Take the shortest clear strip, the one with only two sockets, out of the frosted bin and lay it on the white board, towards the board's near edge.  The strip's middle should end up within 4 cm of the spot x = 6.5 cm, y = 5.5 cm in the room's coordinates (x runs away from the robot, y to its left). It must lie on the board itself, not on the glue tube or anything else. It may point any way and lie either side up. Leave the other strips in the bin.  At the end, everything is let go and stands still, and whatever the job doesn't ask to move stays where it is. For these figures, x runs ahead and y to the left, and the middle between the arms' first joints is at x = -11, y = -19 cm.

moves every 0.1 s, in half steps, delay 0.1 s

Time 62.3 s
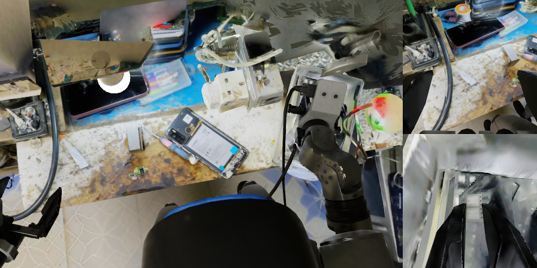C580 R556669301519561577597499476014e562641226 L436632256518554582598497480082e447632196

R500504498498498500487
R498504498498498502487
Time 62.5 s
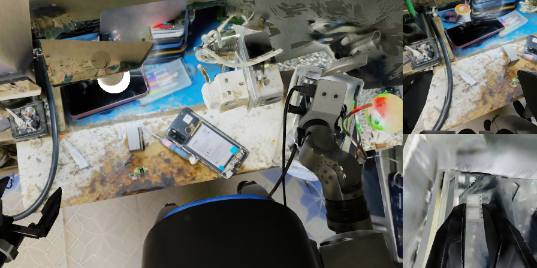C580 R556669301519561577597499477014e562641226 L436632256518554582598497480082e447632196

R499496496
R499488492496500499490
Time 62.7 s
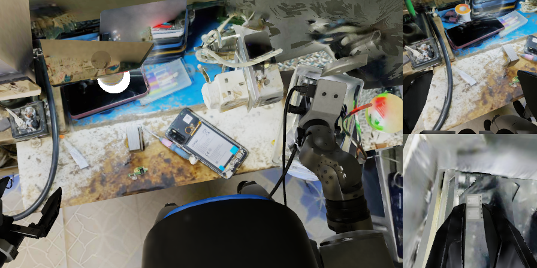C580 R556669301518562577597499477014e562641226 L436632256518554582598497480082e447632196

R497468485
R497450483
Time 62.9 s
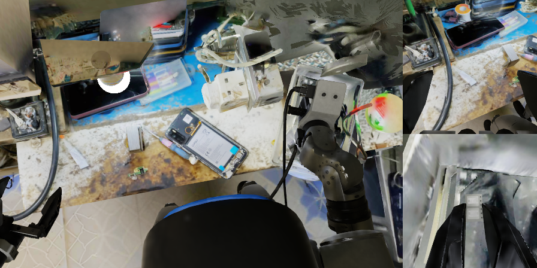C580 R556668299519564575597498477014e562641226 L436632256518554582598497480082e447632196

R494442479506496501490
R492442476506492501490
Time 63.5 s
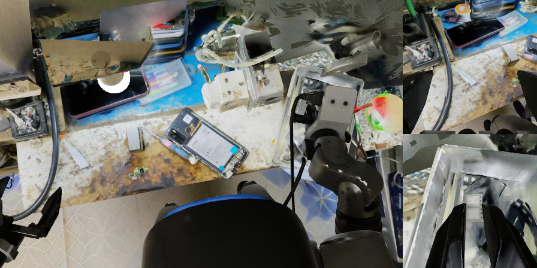C580 R554657294514562577598499483014e563640224 L436632256518554582598497480082e447632196

R502494500
R502496500
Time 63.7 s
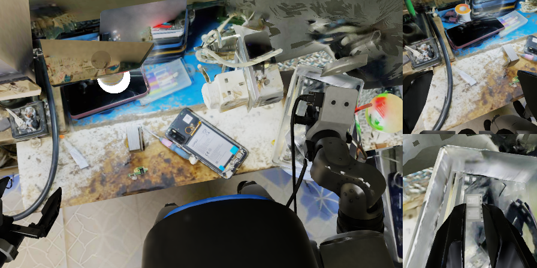C580 R554657294514562577599499483014e563640224 L436632256518554582598497480082e447632196

R502494502
R500496502
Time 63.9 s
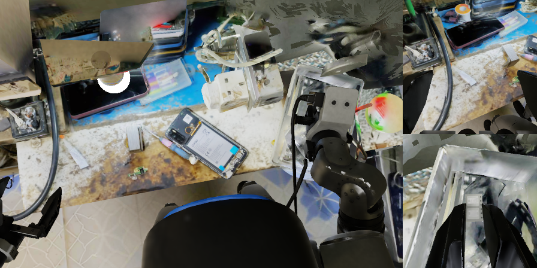C580 R555657294514562577599499483014e564640224 L436632256518554582598497480082e447632196

R500496502
R500494502
R500496502
R500496502
R500496502
R500496502
R500496502
R498492500504490501490
R495488495504480499490
R486480489508462499490
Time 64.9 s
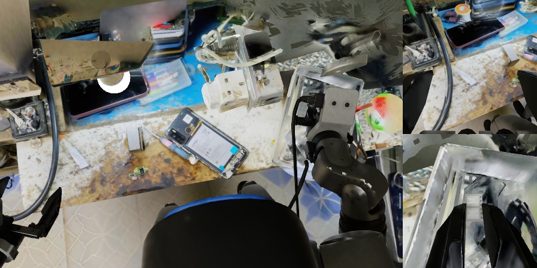C580 R554657293510562578599498488014e566638223 L436632256518554582598497480082e447632196

R474472485510448502490
R459470480509436504490
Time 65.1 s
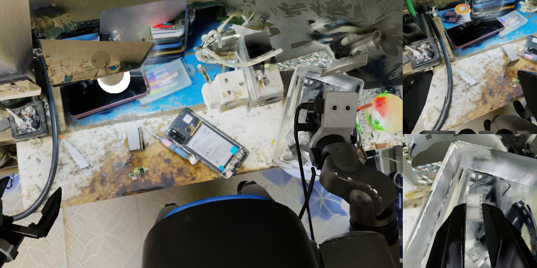C580 R553655290498561579600498504014e571634220 L436632256518554582598497480082e447632196

R443472479509430504490
R423480476508428503490
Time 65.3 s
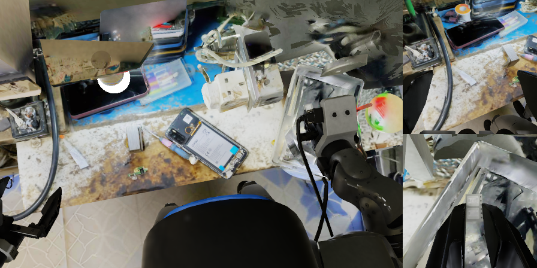C580 R548654288480560577597499525014e576630218 L436632256518554582598497480082e447632196

R407486473506428503490
R392496468504430503490
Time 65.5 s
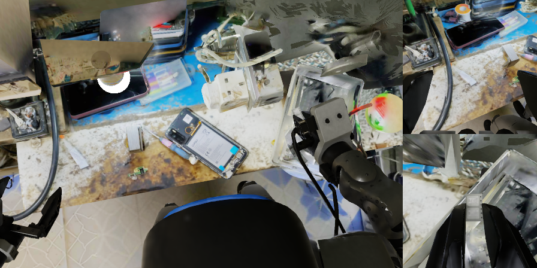C580 R541653285463559571589500547014e579626219 L436632256518554582598497480082e447632196

R382502466502432502490e516492556
R373508460502438500490e501510573
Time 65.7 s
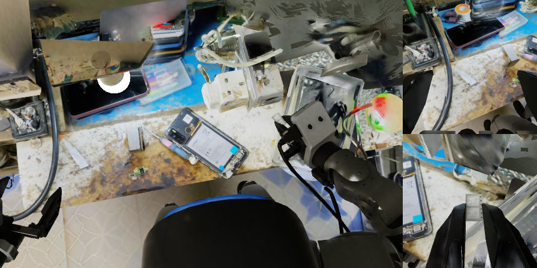C580 R531652283448558562577499564014e581626224 L436632256518554582598497480082e447632196

R368514455500442500490
R367520449498448500490
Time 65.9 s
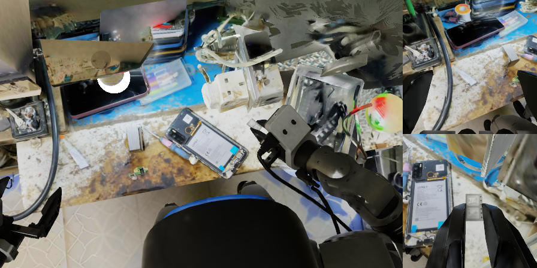C580 R519653279437557552563499578014e579628231 L436632256518554582598497480082e447632196

R367524447496450497490
R372528446495452495490
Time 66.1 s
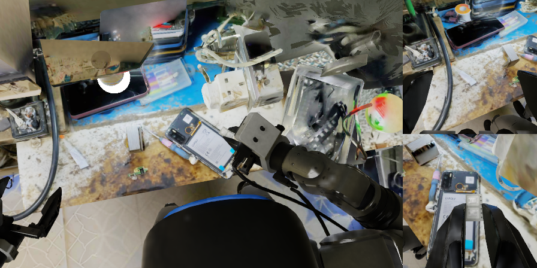C580 R506653275428556541550500587014e574632239 L436632256518554582598497480082e447632196

R373530448495452493490
R377530451497452493490
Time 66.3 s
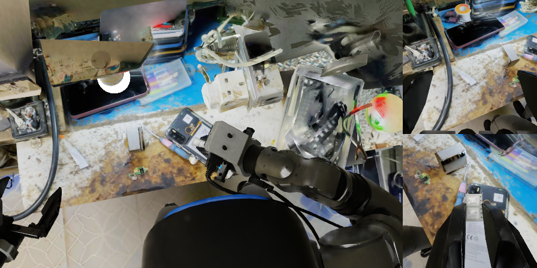C580 R494655271423556529536500593014e566635246 L436632256518554582598497480082e447632196

R378528453499452492490
R380528457499454492490
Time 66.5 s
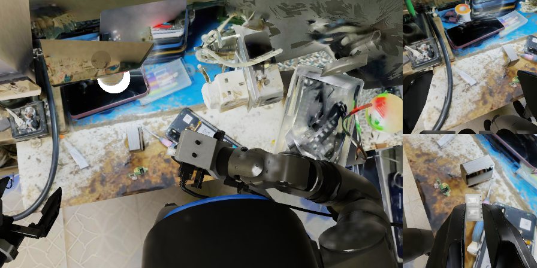C580 R483657267420558518522499598014e557636253 L436632256518554582598497480082e447632196

R381526460499456494490
R388530469499460492490
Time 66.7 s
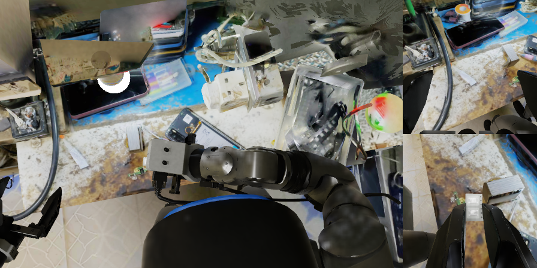C580 R472658263419559506507500600014e548636258 L436632256518554582598497480082e447632196

R391530474501464492490
R398532481501470494490
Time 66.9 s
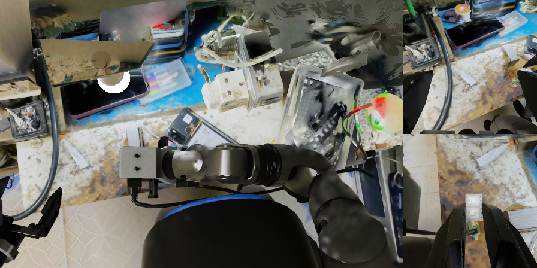C580 R462661260421561496495500600014e538633261 L436632256518554582598497480082e447632196

R407534485501474494490
R424536494503480496490
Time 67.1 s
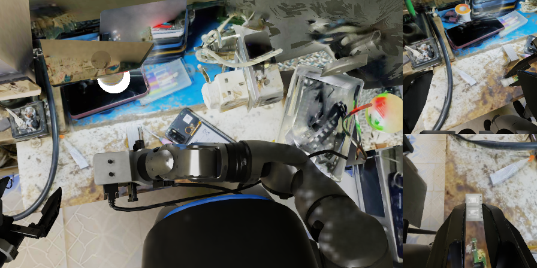C580 R453664258423562489486501599014e530631261 L436632256518554582598497480082e447632196

R436536496502482498490
R457538502502488500490
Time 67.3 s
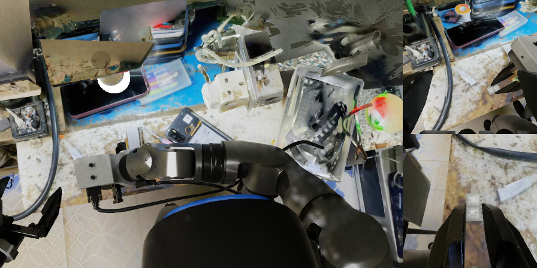C580 R447668256424563484480501598014e523628260 L436632256518554582598497480082e447632196

R467536502502490500490
R481530505504494503490
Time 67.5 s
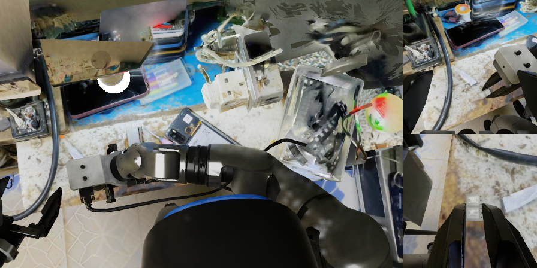C580 R445672256425563482477502597014e519627258 L436632256518554582598497480082e447632196

R485522505504496503490
R489512504
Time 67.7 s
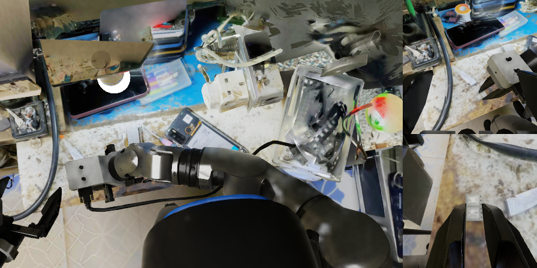C580 R444674257425563482477501597014e517627256 L436632256518554582598497480082e447632196

R490506500
R491498502
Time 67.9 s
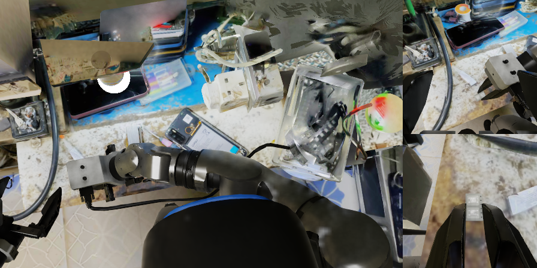C580 R443676256425563481477501597014e515626255 L436632256518554582598497480082e447632196

R494496501
R496496501
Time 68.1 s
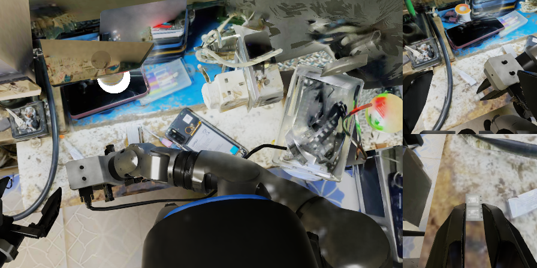C580 R443676256424562481476501597014e515626255 L436632256518554582598497480082e447632196

R498494502
R498494502
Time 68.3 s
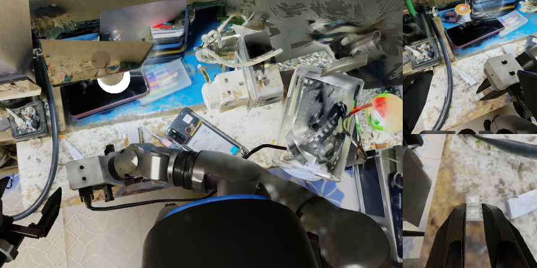C580 R443676256424562481476501597014e515626255 L436632256518554582598497480082e447632196

R498494502
R496494501
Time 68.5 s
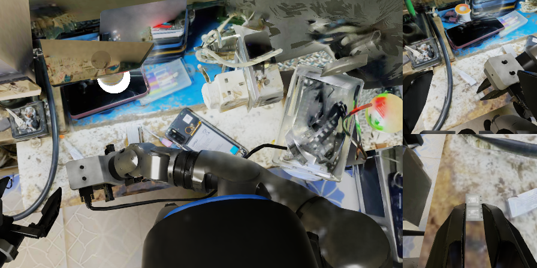C580 R443676256425563481476501597014e515626255 L436632256518554582598497480082e447632196

R496494501
R496494501
R496494501
R496494501
R496494501
R496494501
R496496501502498500518
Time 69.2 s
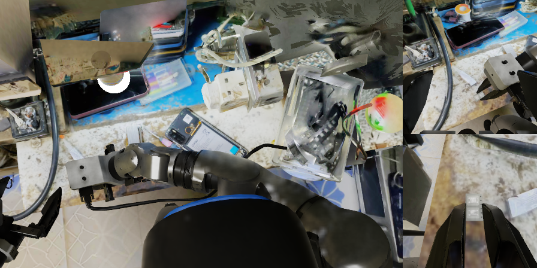C580 R443676257425563481476500597014e515626255 L436632256518554582598497480082e447632196

R496496501502498502518
R496496499500500502513
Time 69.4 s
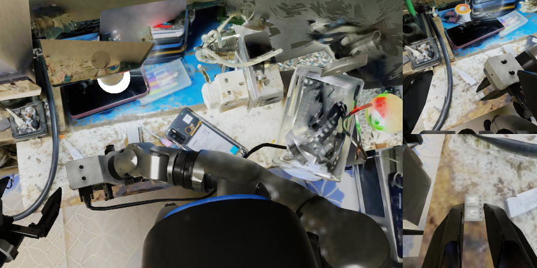C580 R443676257425563481476500597030e515626255 L436632256518554582598497480082e447632196

R496496499
R496496499
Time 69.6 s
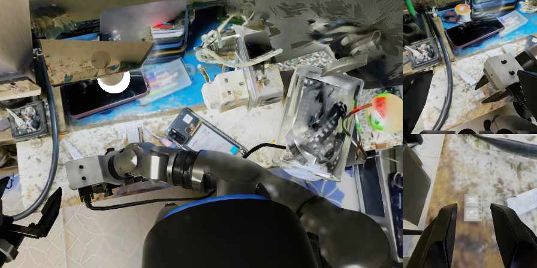C580 R443676257425563481476500597031e515626255 L436632256518554582598497480082e447632196

R496496499
R496496499
R500486500
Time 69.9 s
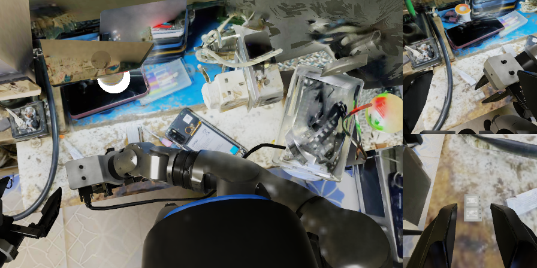C580 R443676257425563481476500597031e515626255 L436632256518554582598497480082e447632196

R502478500
R509460498
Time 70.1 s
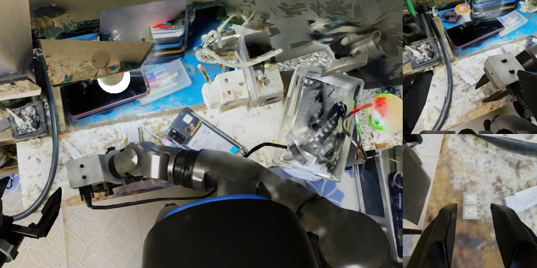C580 R444675258425564482476499597031e516626257 L436632256518554582598497480082e447632196

R511446494
R523438496
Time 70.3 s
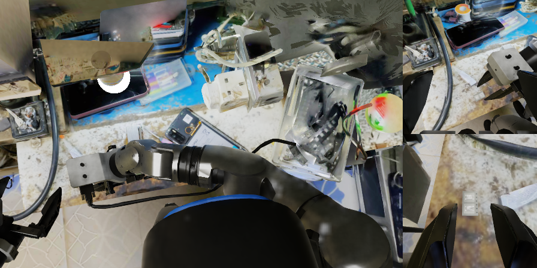C580 R446672258426564482476499597031e519627259 L436632256518554582598497480082e447632196

R528432493
R525442495
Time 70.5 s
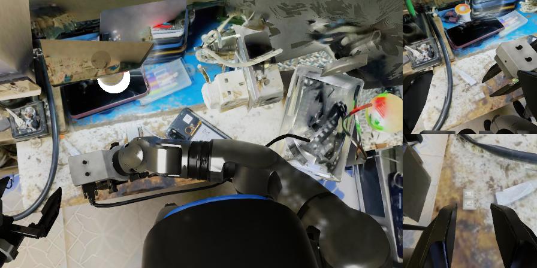C580 R449667259426564482476499597031e523627262 L436632256518554582598497480082e447632196

R520450493
R509468496
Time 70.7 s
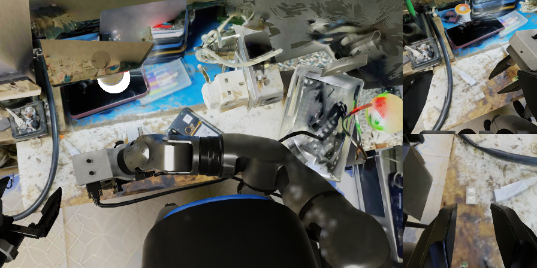C580 R451663258426564481475500597031e526627264 L436632256518554582598497480082e447632196

R500480498
R496488499
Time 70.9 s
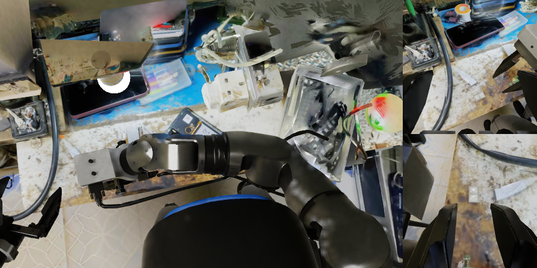C580 R452662258426564481475500597031e526627264 L436632256518554582598497480082e447632196

R496490501
R494490501
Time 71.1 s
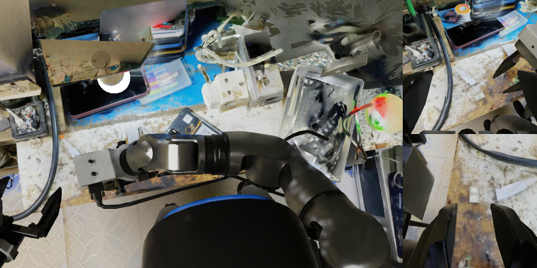C580 R452662258426564481475500597031e526627264 L436632256518554582598497480082e447632196

R496490501
R496490501
R496490501
R495490503
R495492503
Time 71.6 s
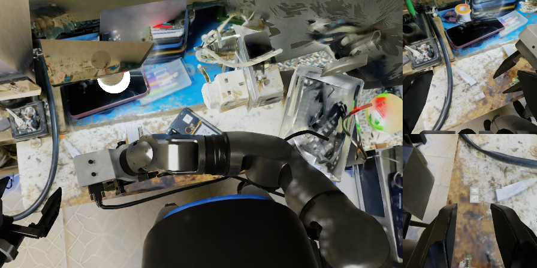C580 R452661258425564481475500597031e527627264 L436632256518554582598497480082e447632196

R496494501
R496494501
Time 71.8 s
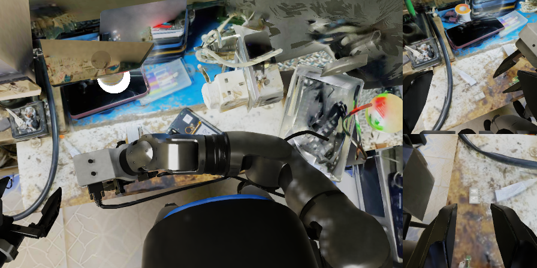C580 R452661258425563481475500597031e526627264 L436632256518554582598497480082e447632196

R496494501
R496494501
R496494501
R496494501
R496494501
R498496502
hold
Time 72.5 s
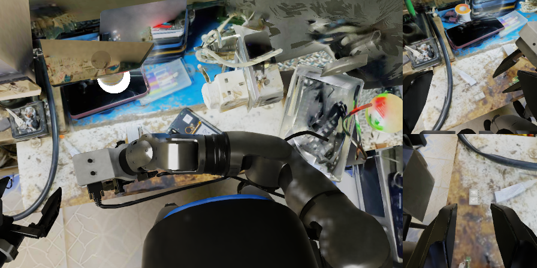C580 R451661258425563481475500597031e526627264 L436632256518554582598497480082e447632196

hold
hold
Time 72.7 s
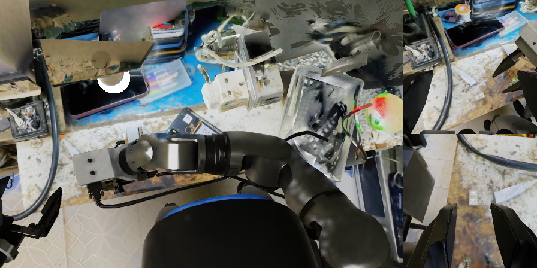C580 R451661258425563481475500597031e526627264 L436632256518554582598497480082e447632196

hold
hold
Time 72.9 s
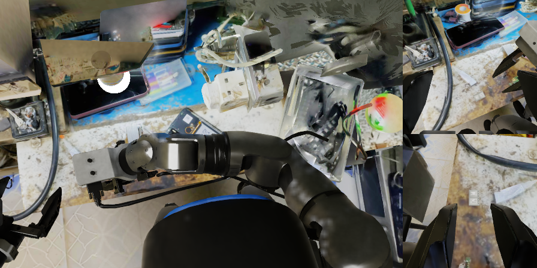C580 R451661258425563481475500597031e526627264 L436632256518554582598497480082e447632196

hold
hold
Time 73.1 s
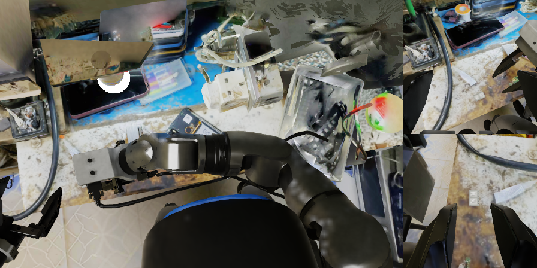C580 R451661258425563481475500597031e526627264 L436632256518554582598497480082e447632196

hold
hold
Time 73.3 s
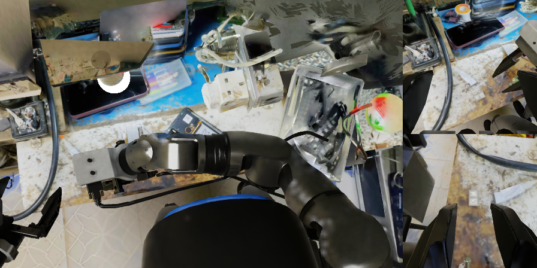C580 R451661258425563481475500597031e526627264 L436632256518554582598497480082e447632196

hold
hold
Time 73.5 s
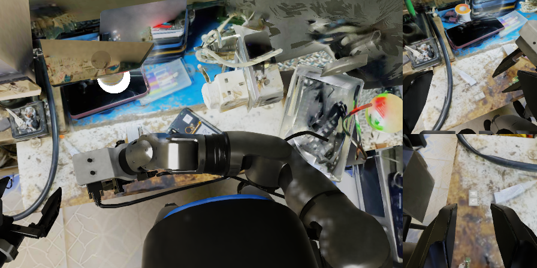C580 R451661258425563481475500597031e526627264 L436632256518554582598497480082e447632196

hold
hold
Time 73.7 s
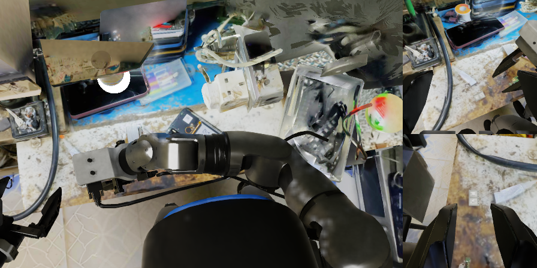C580 R451661258425563481475500597031e526627264 L436632256518554582598497480082e447632196

done
